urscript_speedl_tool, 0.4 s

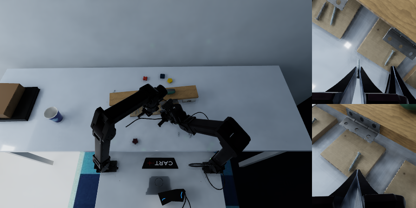R 22 912 451, -58 58 57, 70 1 71, 1. L -41 869 428, -5 99 12, 77 -4 64, 5. Camera 933, -1 87 49, 100 1 0

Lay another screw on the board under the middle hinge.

speedl(in_tool([0.000, 0.000, 0.000, 0.00, 0.00, 0.00]), a=5) # right
rq_move(249) # right
speedl(in_tool([0.014, 0.053, 0.030, -0.14, -0.10, 0.67]), a=5) # left
rq_move(253) # left
